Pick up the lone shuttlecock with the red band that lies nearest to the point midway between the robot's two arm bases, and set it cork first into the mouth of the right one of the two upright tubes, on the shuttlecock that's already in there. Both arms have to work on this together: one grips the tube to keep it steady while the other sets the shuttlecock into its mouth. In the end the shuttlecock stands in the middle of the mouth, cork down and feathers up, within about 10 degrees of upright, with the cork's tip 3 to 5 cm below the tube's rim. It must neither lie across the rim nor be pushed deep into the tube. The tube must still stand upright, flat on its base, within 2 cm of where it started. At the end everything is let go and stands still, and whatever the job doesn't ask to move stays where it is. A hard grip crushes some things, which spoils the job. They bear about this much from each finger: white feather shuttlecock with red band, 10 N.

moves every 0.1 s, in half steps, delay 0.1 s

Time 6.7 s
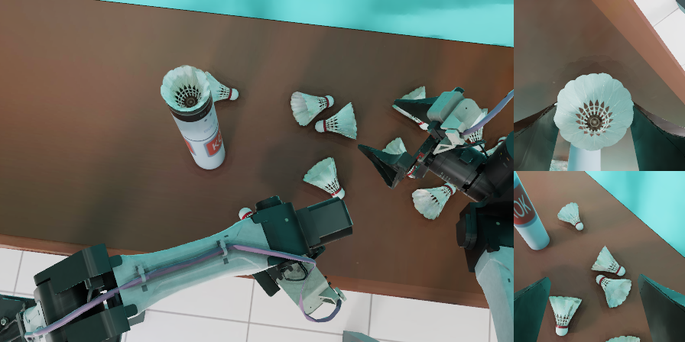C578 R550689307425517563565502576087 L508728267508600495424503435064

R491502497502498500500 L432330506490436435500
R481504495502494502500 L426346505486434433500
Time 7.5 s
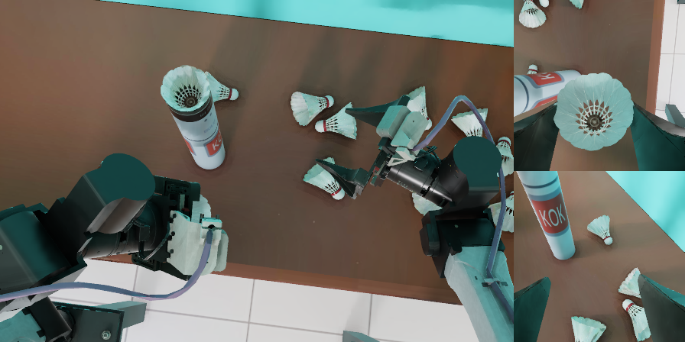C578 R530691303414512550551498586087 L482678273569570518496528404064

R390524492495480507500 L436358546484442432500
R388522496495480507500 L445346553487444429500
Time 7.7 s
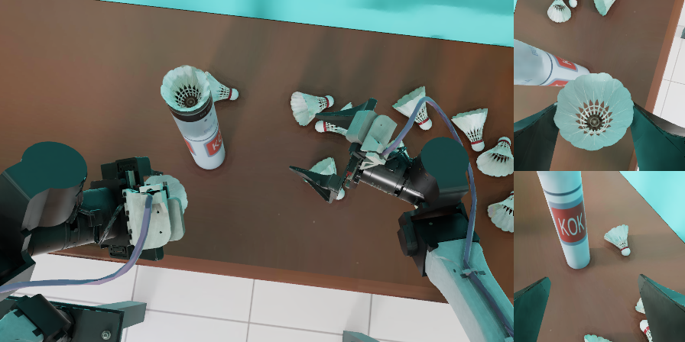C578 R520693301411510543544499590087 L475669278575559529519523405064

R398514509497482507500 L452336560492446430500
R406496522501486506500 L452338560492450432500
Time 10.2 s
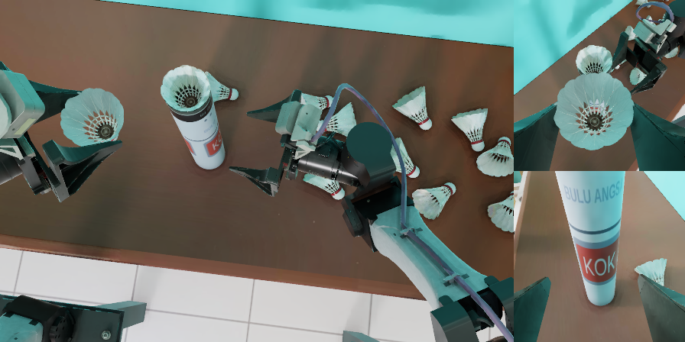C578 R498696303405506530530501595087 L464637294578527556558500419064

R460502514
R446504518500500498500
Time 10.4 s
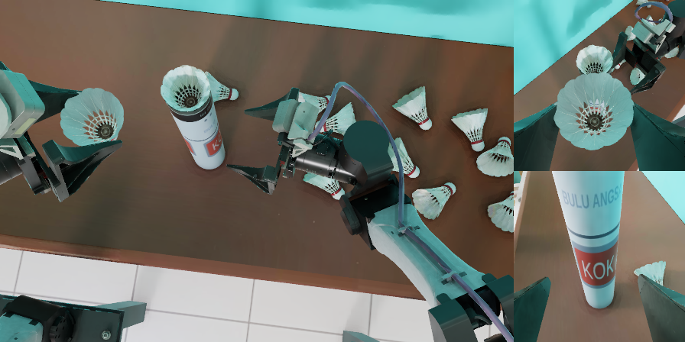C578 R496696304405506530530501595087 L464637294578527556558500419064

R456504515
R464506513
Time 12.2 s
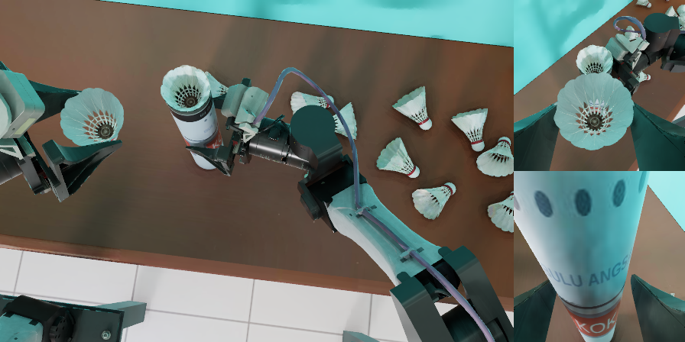C578 R481696309405507531531500595072 L464637294578527556558500419064

R500504498502500500495
R500504500500500500495
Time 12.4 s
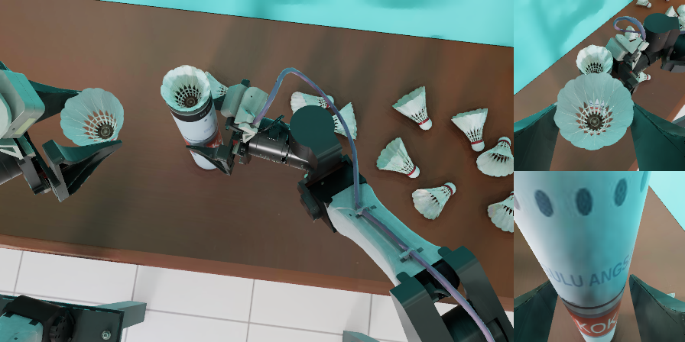C578 R481696309405507531531500595069 L464637294578527556558500419064

R500504498500500500495
R500502500500500500495
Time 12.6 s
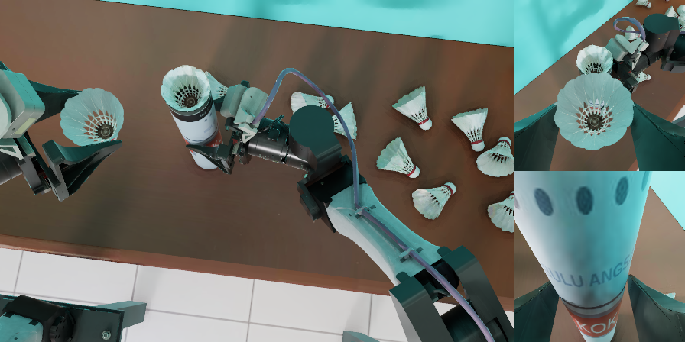C578 R481696309405507531531500595065 L464637294578527556558500419064

R502500500500500500495
R500500498500500500495
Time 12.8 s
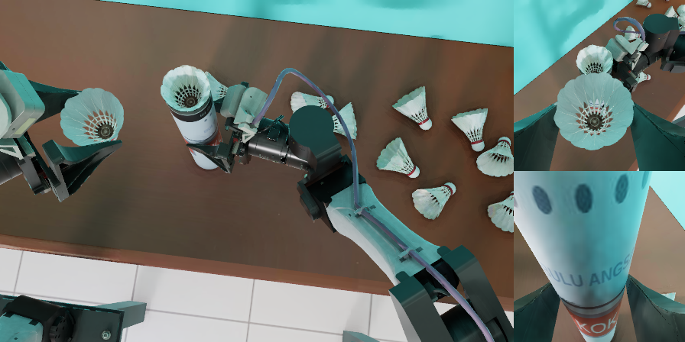C578 R481696309405507531531500595062 L464637294578527556558500419064

R502500500500500500495
R502500498500500500495
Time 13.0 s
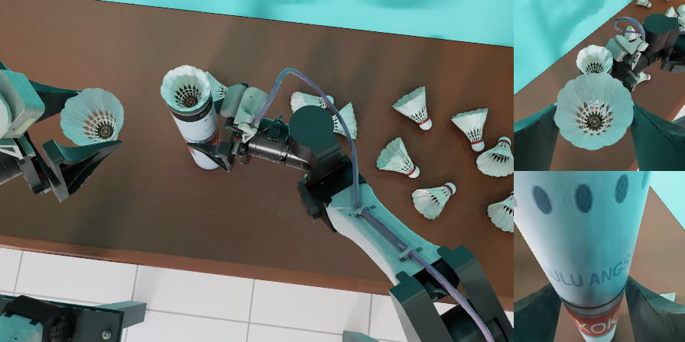C578 R481696309405507531531500595059 L464637294578527556558500419064

R502500500500500500495
R502500500500500500495
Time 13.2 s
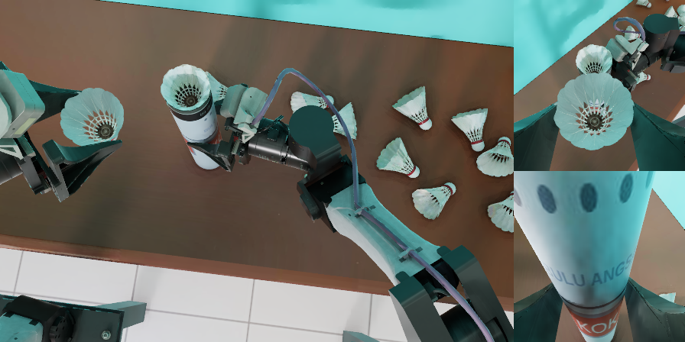C578 R481696309405507530531500595057 L464637294578527556558500419064

R502500500500500500495
R502502500500500500508
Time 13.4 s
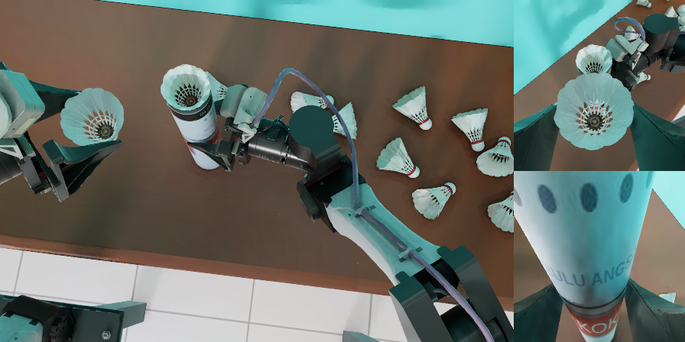C578 R481696309405507530531500595057 L464637294578527556558500419064

hold
R502504500
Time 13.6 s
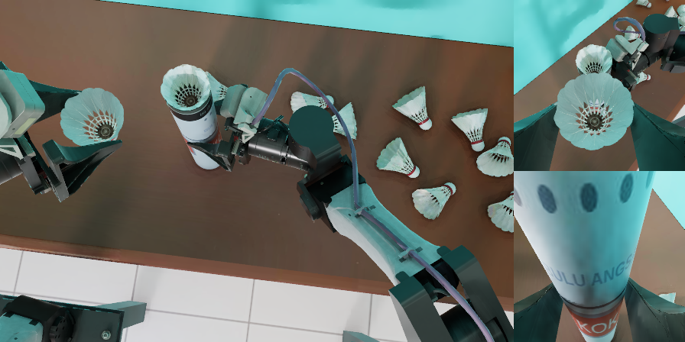C578 R481696309405507530531500595057 L464637294578527556558500419064

R502504500
hold
R502504500
R502504500
hold
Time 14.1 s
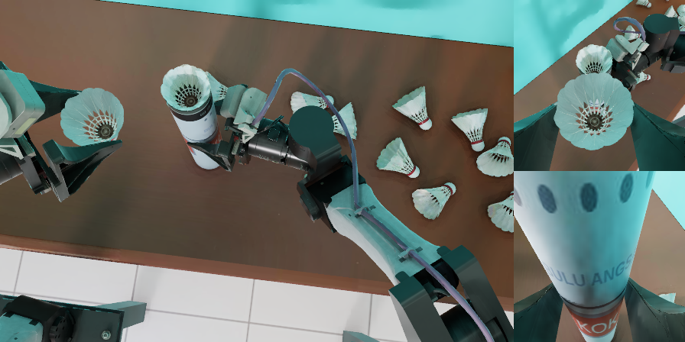C578 R481696309405507531531500595057 L464637294578527556558500419064

hold
hold
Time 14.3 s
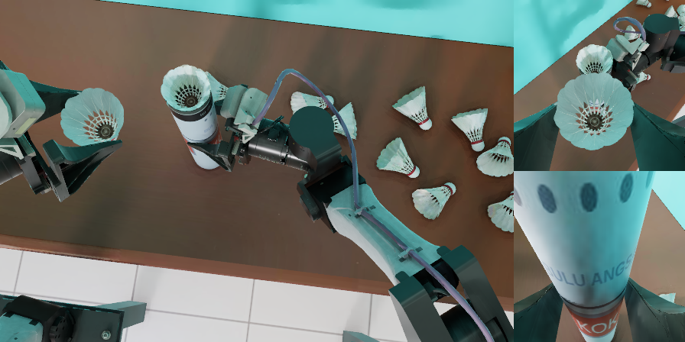C578 R481696309405507531531500595057 L464637294578527556558500419064

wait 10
L514494510
L527490520
L547478533501500496500
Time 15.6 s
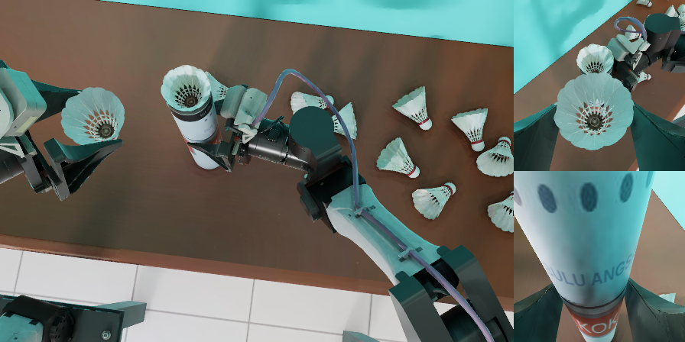C578 R481696309405507531531500595057 L465638294578528556558499419064

L561462544505498493500
L555458540505496493500
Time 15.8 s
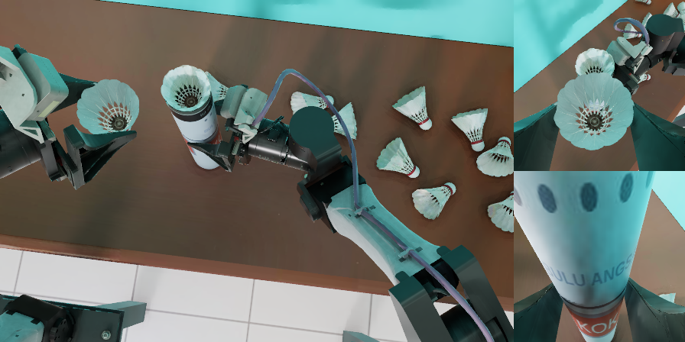C578 R481696309405507531531500595057 L469640298579530554557498418064

L554456536507496493500
L560456540509496491500
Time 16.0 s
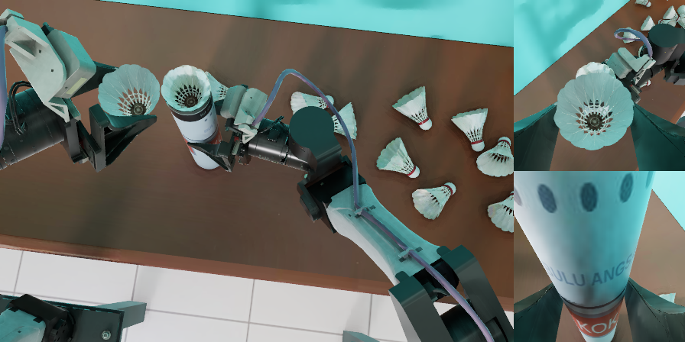C578 R481696309405507531531500595057 L474639302579530554557498418064

L551462533507496493500
L545488528505496493500
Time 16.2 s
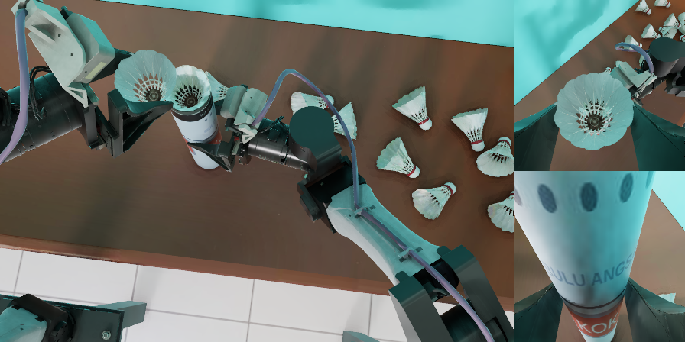C578 R481696309405507531531500595057 L479638306579529554557498418064

L540502526507496493500
L528502514505498495500
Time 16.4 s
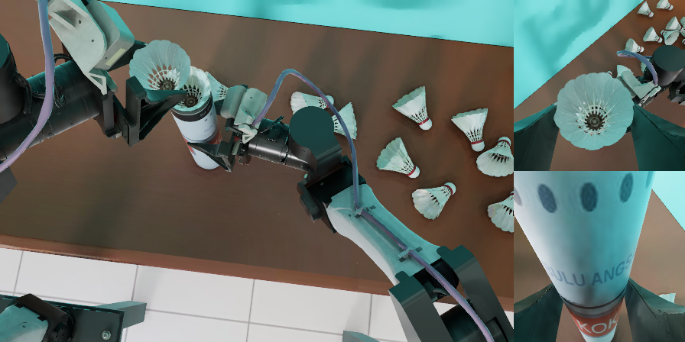C578 R481696309405507531531500595057 L482638309579527555558499418064

L517534504
L510538501
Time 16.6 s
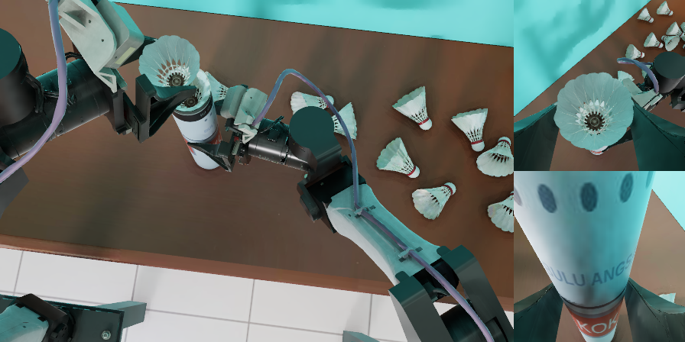C578 R481696309405507531531500595057 L484640310579526555558499418064

L507534495
L504516487
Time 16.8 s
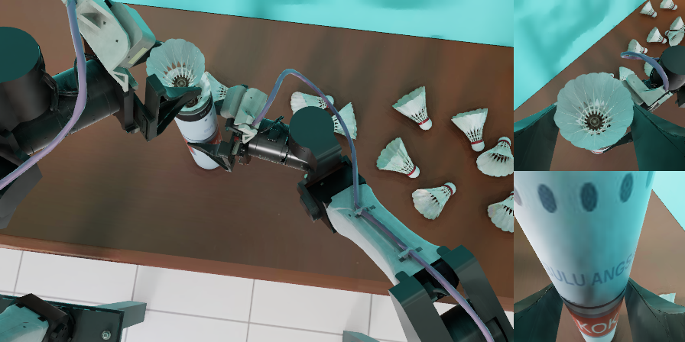C578 R481696309405507531531500595057 L485646311578529555558498419064

L502500486507500493500
L502498486505500493500
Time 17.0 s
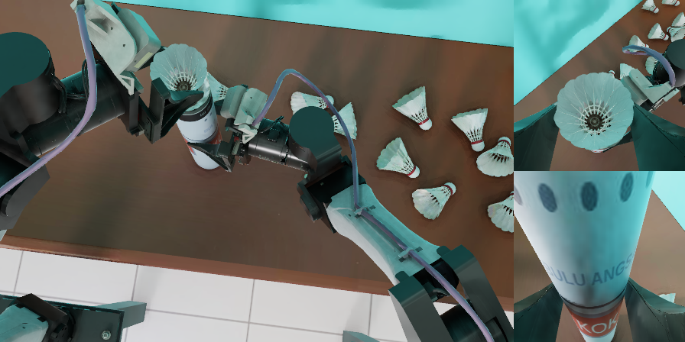C578 R481696309405507531531500595057 L485649311578528556558498419064

L502500488
L502500490
